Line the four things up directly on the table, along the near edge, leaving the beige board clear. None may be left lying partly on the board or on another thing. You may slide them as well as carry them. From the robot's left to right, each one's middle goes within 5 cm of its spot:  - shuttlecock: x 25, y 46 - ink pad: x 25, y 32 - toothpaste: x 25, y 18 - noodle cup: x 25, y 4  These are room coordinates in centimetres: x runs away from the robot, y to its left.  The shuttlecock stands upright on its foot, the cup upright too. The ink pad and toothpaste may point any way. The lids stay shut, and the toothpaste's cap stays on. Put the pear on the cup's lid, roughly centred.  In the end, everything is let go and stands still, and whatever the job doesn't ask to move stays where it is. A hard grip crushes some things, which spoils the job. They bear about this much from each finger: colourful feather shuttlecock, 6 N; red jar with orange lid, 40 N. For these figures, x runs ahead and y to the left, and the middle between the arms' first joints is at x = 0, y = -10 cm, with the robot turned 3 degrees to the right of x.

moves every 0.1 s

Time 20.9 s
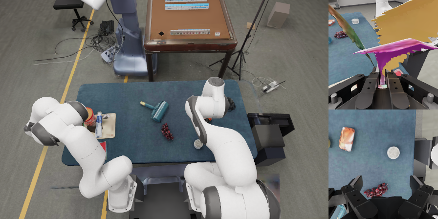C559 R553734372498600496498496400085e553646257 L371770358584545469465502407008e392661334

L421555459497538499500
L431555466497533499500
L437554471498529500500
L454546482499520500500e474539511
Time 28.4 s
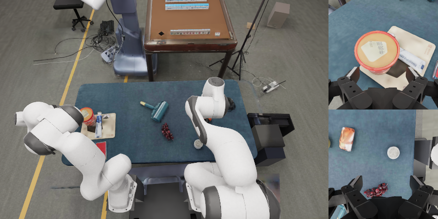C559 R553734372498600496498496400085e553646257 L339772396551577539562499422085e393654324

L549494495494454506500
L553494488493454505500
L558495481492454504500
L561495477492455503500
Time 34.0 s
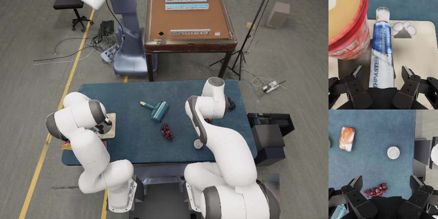C559 R553734372498600496498496400085e553646257 L370803394496590544599499511069e412653334

L501497499500500500460
L501497499500500500460
L501497499500500500460
L501497499500500500460
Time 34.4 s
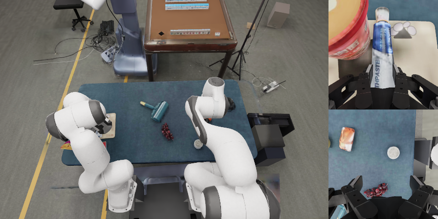C559 R553734372498600496498496400085e553646257 L370803394496590544599499511035e412653334

L501497498500500500464
L501497498500500500464
L501497498500500500464
L501497498
L501497498
L501497498
L501498498
L505486499
L509474499
L517463499500504500490
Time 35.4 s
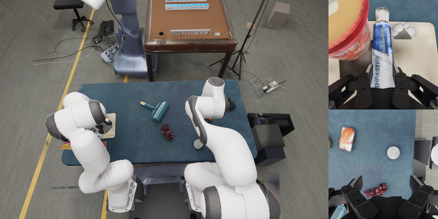C559 R553734372498600496498496400085e553646257 L370802394495590543599500512035e412653334

L525455498500508500490
L539457493501521499490
L548461488501531499490
L551469482501539499490
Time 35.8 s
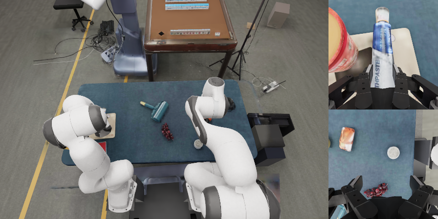C559 R553734372498600496498496400085e553646257 L379791396504590543599501489035e417646323

L550476478500542498490
L541483474500544499490
L531489471500544499490
L522493469500545499490
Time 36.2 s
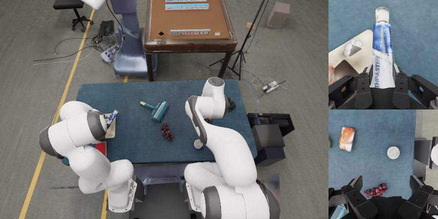C559 R553734372498600496498496400085e553646257 L391788392521590538588500452035e419642314

L516495468500546499490
L515496469500546499490
L515496470501546500490
L516496471501546500490
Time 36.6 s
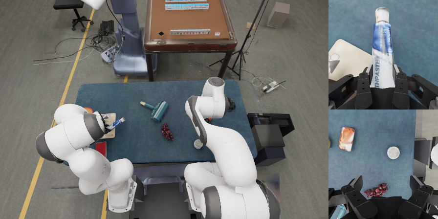C559 R553734372498600496498496400085e553646257 L396788384537590524557499418035e418642311

L515495472501546500490
L514495473500546500490
L512494474500546500490
L510494475500546500490
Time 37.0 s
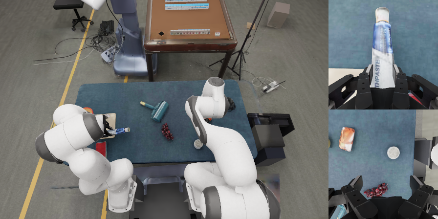C559 R553734372498600496498496400085e553646257 L402788377544590506513500401035e418642311

L510495476500546500490
L511496476500546500490
L513496477500547501490
L514497477499547501490
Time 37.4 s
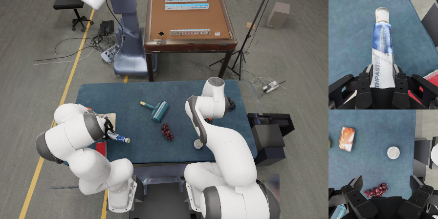C559 R553734372498600496498496400085e553646257 L405788369542590487467501406035e418642311

L514496477499548501490
L513496477499548501490
L512495476500547501490
L511495475500547502490
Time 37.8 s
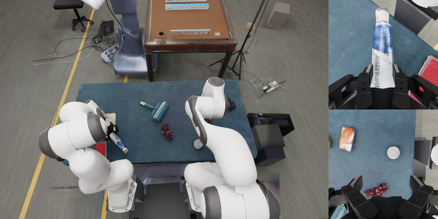C559 R553734372498600496498496400085e553646257 L410789364532589469428502431035e420642312

L511495473500547502490
L509504474500540502490
L507513477500532502490
L502523483500521502490
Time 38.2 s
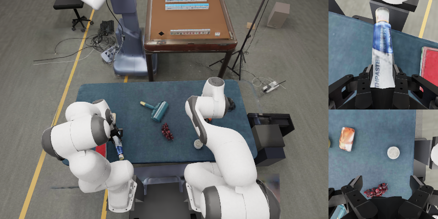C559 R553734372498600496498496400085e553646257 L415790359517589459406502466035e423641311

L497531488501512502490
L495526492500507502490
L495519495499505502490
L495511497499504502490
